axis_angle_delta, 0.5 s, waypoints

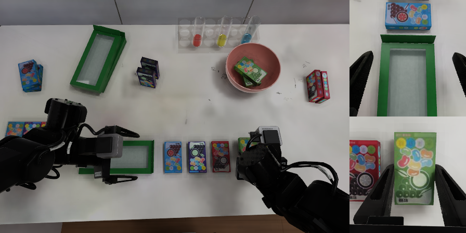R 264 -180 39, 54 0 -84, -1 -100 0, 45. L 263 113 71, -1 -79 -61, -100 1 0, 97. Camera 183 14 622, 30 -1 -95, -2 -100 0

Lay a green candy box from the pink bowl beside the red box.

right position: -0.6 0.6 -1.7; rotation: -0.02 -0.67 0.74 0.7; gripper: 4.1
left position: 0.4 0.3 -2.6; rotation: -0.32 -0.54 0.78 0.6; gripper: 9.8
